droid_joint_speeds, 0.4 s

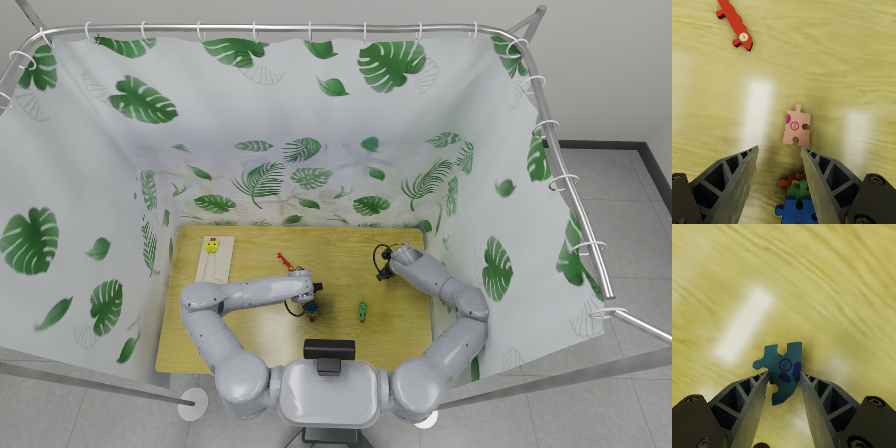R joints -11 -43 -22 -81 88 45 -2, 476 -210 50, 21 14 -97, 57 -82 1, 23. L joints 19 -48 14 -107 -140 2 68, 382 116 59, 27 5 -96, 19 -98 0, 35. Camera -84 -14 1407, 50 1 -87, 3 -100 0

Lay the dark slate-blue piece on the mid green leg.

[-0.18, 0.17, 0.22, -0.54, 0.84, -0.11, -1.12, 0.80, 0.00, -0.08, -0.11, 0.45, -0.20, 0.02, -0.02, 0.56]
